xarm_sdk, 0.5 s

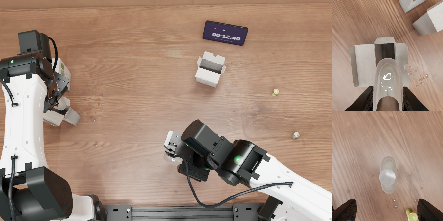R 156 -7 136, 16 43 -89, 93 -36 -1, 58. L 317 358 186, 13 27 -95, 86 -51 -2, 28. Camera 31 36 905, 32 1 -95, -1 -100 -1
right.set_servo_cartesian([156.1, -7.0, 136.1, -179.7, -27.1, 68.5])
right.set_gripper_position(525)
left.set_servo_cartesian([317.4, 358.1, 186.4, -178.8, -17.4, 59.2])
left.set_gripper_position(254)

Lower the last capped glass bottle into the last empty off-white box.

right.set_servo_cartesian([156.1, -7.2, 135.8, -179.6, -27.1, 68.6])
left.set_servo_cartesian([318.8, 368.1, 196.2, -179.2, -19.8, 61.0])
left.set_gripper_position(211)
